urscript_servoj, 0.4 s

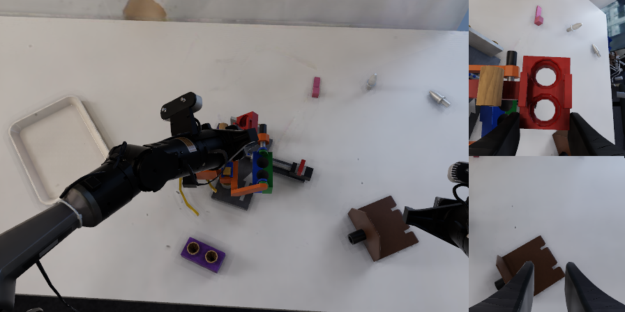R joints -10 48 -46 -2 55 1, 224 -316 250, 61 -8 -79, -11 -99 2, 23. L joints -39 87 -60 -32 19 -23, 332 7 222, 51 -58 -64, -1 -74 67, 38. Camera -1 -14 873, 43 4 -90, 6 -100 -2
servoj([-0.1692, 0.8393, -0.7951, -0.0269, 0.9548, 0.0220]) # right
rq_move(195) # right
servoj([-0.6829, 1.5147, -1.0488, -0.5617, 0.3382, -0.4045]) # left
rq_move(159) # left

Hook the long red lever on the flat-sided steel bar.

rq_move(198) # right
servoj([-0.7168, 1.4750, -0.9338, -0.6912, 0.2447, -0.3591]) # left
rq_move(255) # left
